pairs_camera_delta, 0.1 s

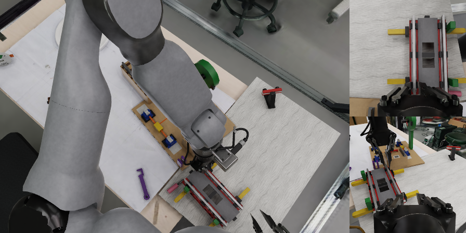R 226 269 862, -28 -50 82, 94 -32 13, 28. L 97 161 954, 11 48 87, -74 62 -25, 15. Camera 1016, 0 -37 -93

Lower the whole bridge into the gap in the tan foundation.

R: position x=+1 y=+1 z=+0 rotation rx=-0.1 ry=+0.0 rz=+0.1 grip=-1 | L: position x=-2 y=-6 z=-13 rotation rx=+0.3 ry=+0.3 rz=+0.8 grip=-1
